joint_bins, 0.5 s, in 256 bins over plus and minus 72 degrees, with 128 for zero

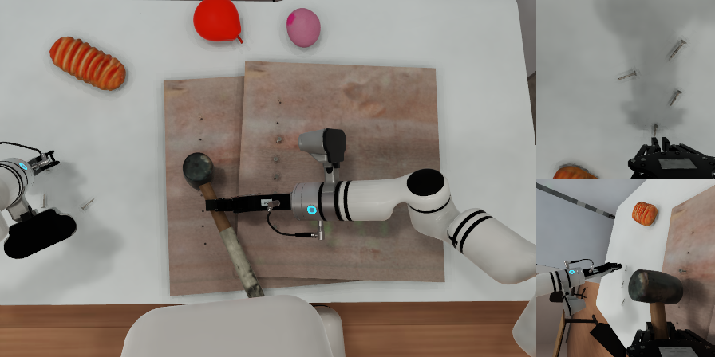R joints 31 104 39 52 -39 44 -46, 281 43 83, 5 89 -46, 23 -46 -86, 24. L joints -30 -75 152 88 149 51 -93, 367 354 34, 39 16 -91, -40 92 -1, 10. Camera 144 -11 881, 22 -3 -98, -2 -100 3

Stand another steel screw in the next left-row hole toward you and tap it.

128 128 128 128 128 128 128 0 129 128 128 128 129 128 127 36
